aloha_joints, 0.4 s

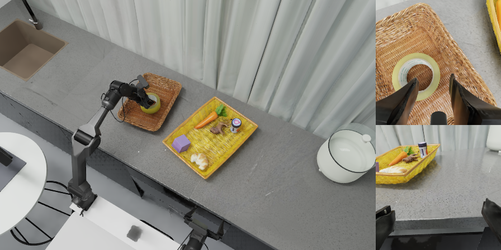R joints 1 -1 0 5 17 3, 174 -279 58, 98 2 -21, 0 -100 -9, 115. L joints 0 117 -120 -17 66 29, 512 229 140, 53 -26 -81, -48 -88 -3, 44. Camera -115 -333 1293, 44 24 -86, 48 -88 0
[0.006, 2.039, -2.093, -0.305, 1.158, 0.512, 0.38, 0.020, -0.015, 0.001, 0.079, 0.290, 0.053, 1.00]

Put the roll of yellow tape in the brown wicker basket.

done
